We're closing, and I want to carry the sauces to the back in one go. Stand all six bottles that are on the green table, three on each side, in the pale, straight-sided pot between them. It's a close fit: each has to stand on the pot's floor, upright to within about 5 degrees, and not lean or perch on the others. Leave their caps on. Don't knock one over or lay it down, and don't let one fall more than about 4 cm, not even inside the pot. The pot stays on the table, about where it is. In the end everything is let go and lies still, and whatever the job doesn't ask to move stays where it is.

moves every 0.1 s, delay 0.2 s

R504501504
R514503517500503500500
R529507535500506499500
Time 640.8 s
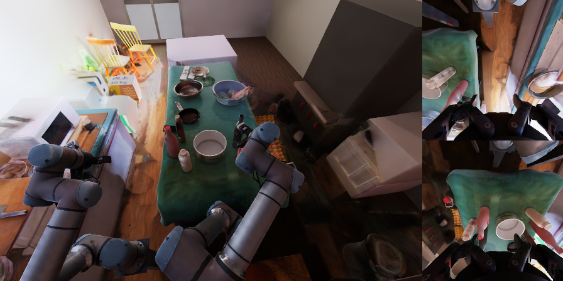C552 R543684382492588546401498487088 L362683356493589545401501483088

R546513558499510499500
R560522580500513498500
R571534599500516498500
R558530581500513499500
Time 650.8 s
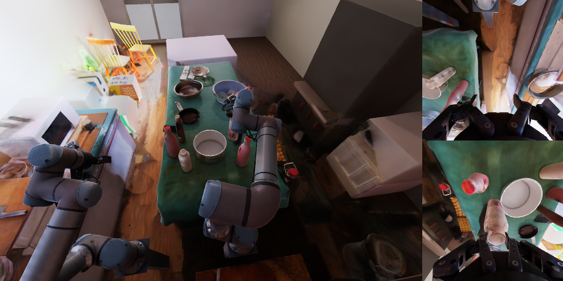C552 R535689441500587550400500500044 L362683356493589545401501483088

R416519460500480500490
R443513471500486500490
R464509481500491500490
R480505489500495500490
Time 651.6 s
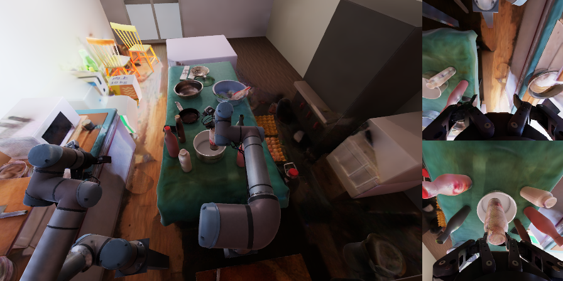C552 R504696428488587548403500475044 L362683356493589545401501483088

hold
hold
hold
hold
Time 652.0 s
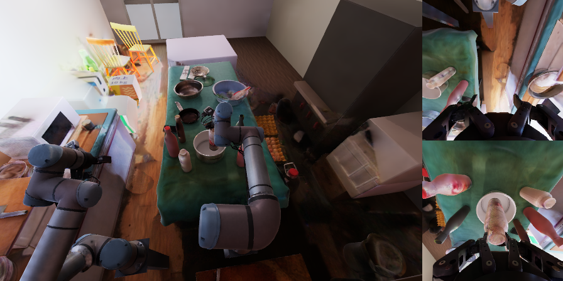C552 R504696427487587548403500475044 L362683356493589545401501483088

R501506501
R501512501
R501518500
R501522500
R501519500
R501520499
R501521499
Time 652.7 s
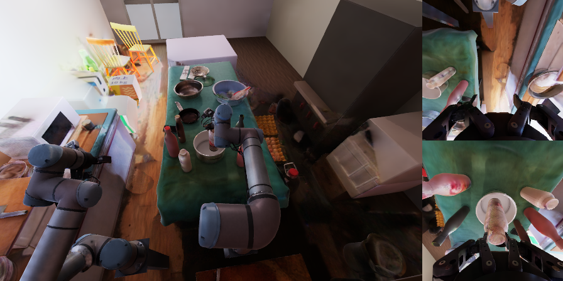C552 R504699427487587548403500475044 L362683356493589545401501483088

R501523498
R502524498
R501521498
R502521498
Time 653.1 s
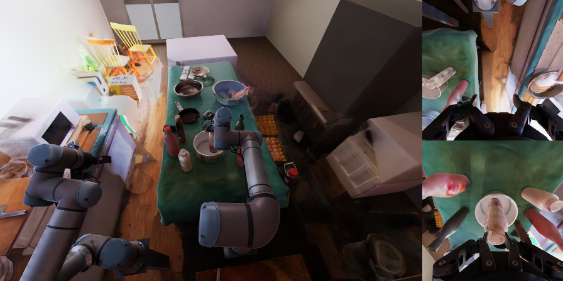C552 R504704427487587548403500475044 L362683356493589545401501483088

R502522498
R502523498
R502524498
R501521498
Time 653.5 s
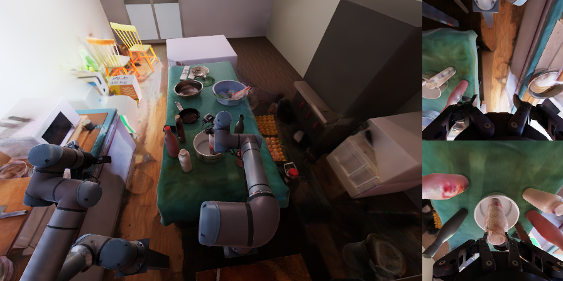C552 R504709427487587548403500475044 L362683356493589545401501483088

R501521498
R501522498
R502523498
R502524498
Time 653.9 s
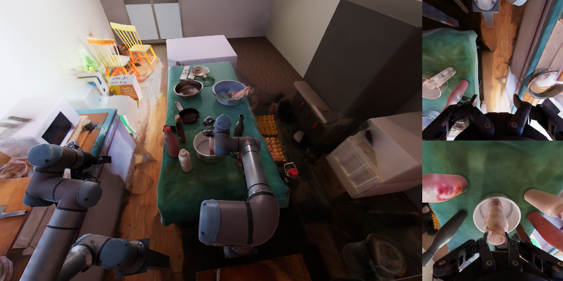C552 R504714426487587548403500475044 L362683356493589545401501483088

R502520498
R502521498
R502521498
R502523498
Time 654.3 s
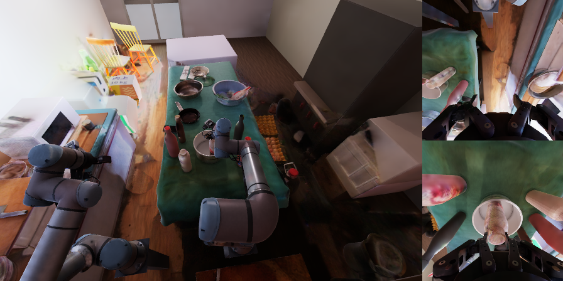C552 R504719426487587548403500475044 L362683356493589545401501483088

R502524498
R501521498
R501519499
R501517499
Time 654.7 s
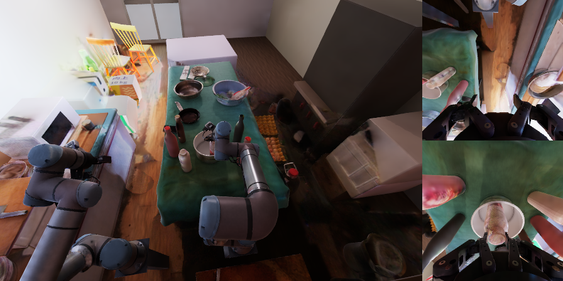C552 R505724425487587548403500475044 L362683356493589545401501483088

R501514499
R501511499
R501508500
R501506500
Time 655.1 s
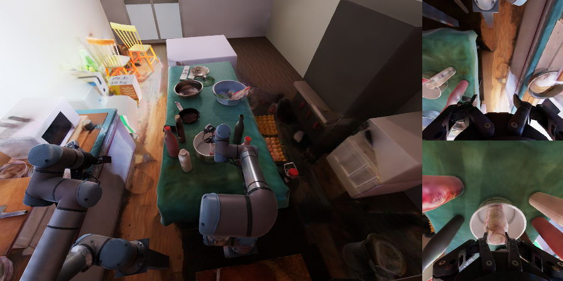C552 R505728425487587548403500475044 L362683356493589545401501483088

R500504500500500500517
R500503500500500500517
R500502500500500500517
R500501500500500500517
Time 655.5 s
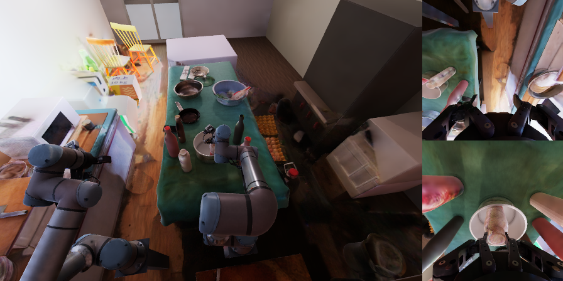C552 R505730425487587548403500475044 L362683356493589545401501483088

R501495498500500500514
R501490496
R502478494499500500512
R503467492500500500512
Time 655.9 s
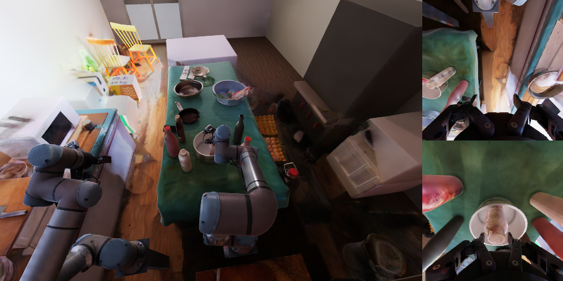C552 R505730425487587548403500475061 L362683356493589545401501483088

R502471494500500500512
R502478495500500500512
R501486497
R501492498
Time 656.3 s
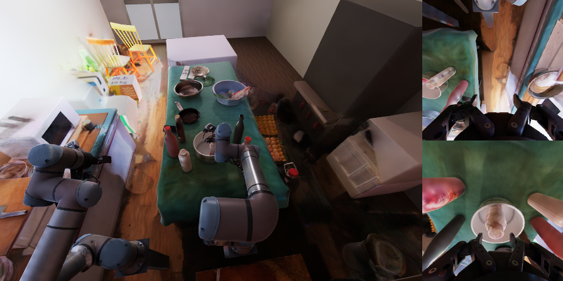C552 R505724424487587548403500475072 L362683356493589545401501483088

R501495499
R500497500
R500498500
hold
